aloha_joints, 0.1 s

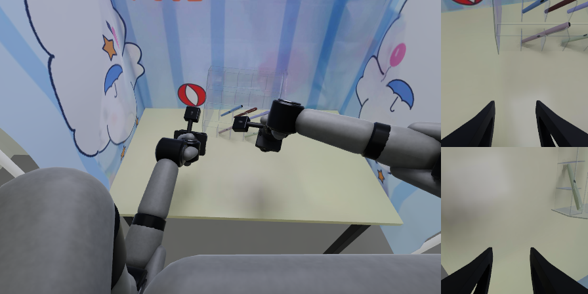R joints -44 31 -59 -106 -10 71 -40, 548 -85 213, 37 1 -93, 90 -27 35, 35. L joints 6 11 -8 -116 5 52 -3, 605 137 181, 79 -17 -59, -22 -98 -1, 39. Torso joints 720. Base. Camera 64 59 701, 70 0 -72, 0 -100 0
[0.097, 0.191, -0.146, -2.024, 0.095, 0.912, -0.049, 0.44, -0.763, 0.541, -1.037, -1.845, -0.179, 1.237, -0.691, 0.39, 0.720, 0.000, 0.000, 0.000]

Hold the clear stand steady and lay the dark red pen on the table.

[0.098, 0.191, -0.146, -2.023, 0.095, 0.912, -0.049, 0.44, -0.763, 0.541, -1.037, -1.845, -0.179, 1.237, -0.691, 0.40, 0.720, 0.010, 0.001, 0.000]
